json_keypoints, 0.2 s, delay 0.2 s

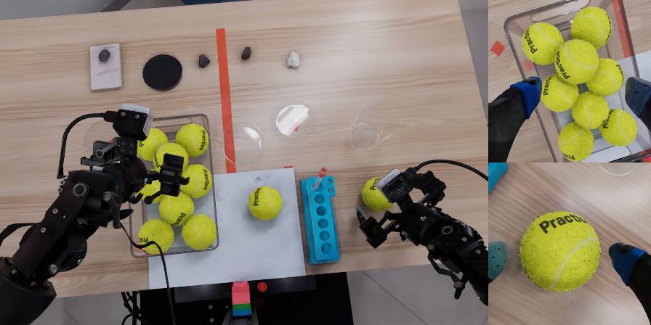R 218 -281 35, 55 24 -80, 53 -84 12, 91. L 300 123 155, 43 -22 -87, -30 -95 10, 73. Camera 128 -10 816, 22 -2 -97, -9 -100 0
{"right": {"points": [152.9, -309.2, 131.2, 188.9, -234.4, 28.3, 248.0, -327.4, 41.2]}, "left": {"points": [248.1, 149.7, 259.3, 286.5, 78.7, 159.0, 314.1, 167.1, 150.2]}}

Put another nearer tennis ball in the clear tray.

{"right": {"points": [152.5, -309.5, 131.1, 200.4, -253.2, 30.7, 236.1, -310.4, 38.6]}, "left": {"points": [234.5, 177.9, 265.0, 276.6, 105.7, 167.2, 305.3, 193.4, 158.8]}}
